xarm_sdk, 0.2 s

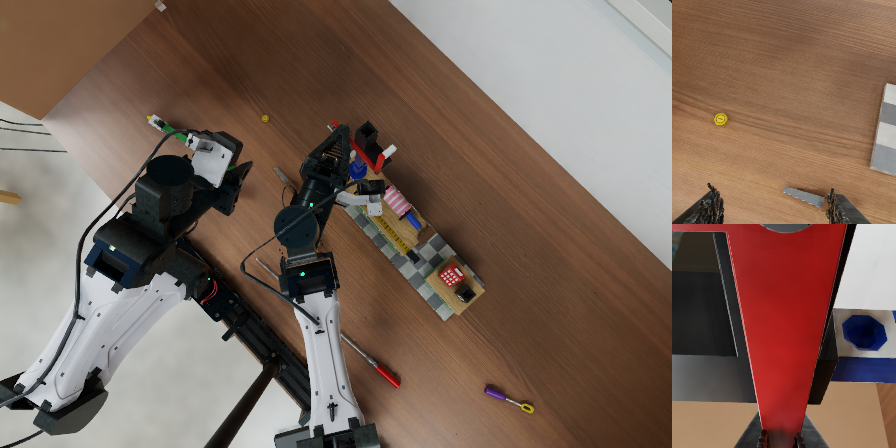R 383 201 294, 90 43 -3, -2 -3 -100, 10. L 236 309 229, 76 20 -62, 26 -97 0, 39. Camera 236 56 911, 7 8 -99, 72 -69 -1
right.set_servo_cartesian([383.3, 200.8, 293.8, -91.5, -0.9, -64.4])
right.set_gripper_position(89)
left.set_servo_cartesian([236.3, 308.9, 228.6, 179.8, -51.6, 15.0])
left.set_gripper_position(357)

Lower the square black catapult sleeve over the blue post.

right.set_servo_cartesian([383.3, 203.1, 304.6, -90.0, 0.1, -65.1])
right.set_gripper_position(0)
left.set_servo_cartesian([236.3, 308.9, 228.6, 179.8, -51.7, 14.9])
left.set_gripper_position(368)
